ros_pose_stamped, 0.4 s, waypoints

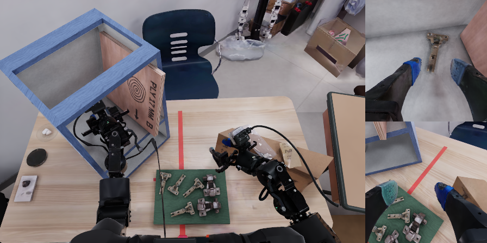R 326 -113 237, 65 59 -47, 59 -79 -16, 50. L 473 291 221, 75 51 -42, 56 -83 -1, 39. Camera -2 1 925, 52 0 -85, -2 -100 -1
right_pose: {position: {x: 0.3262, y: -0.1128, z: 0.2367}, orientation: {x: -0.826, y: -0.232, z: -0.460, w: 0.229}}
right_gripper: {position: 0.0496}
left_pose: {position: {x: 0.4734, y: 0.2909, z: 0.2209}, orientation: {x: -0.807, y: -0.245, z: -0.512, w: 0.159}}
left_gripper: {position: 0.0394}

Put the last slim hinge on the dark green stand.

right_pose: {position: {x: 0.3262, y: -0.1128, z: 0.2367}, orientation: {x: -0.826, y: -0.233, z: -0.459, w: 0.229}}
left_pose: {position: {x: 0.5016, y: 0.3094, z: 0.1909}, orientation: {x: -0.803, y: -0.247, z: -0.519, w: 0.157}}
left_gripper: {position: 0.0399}
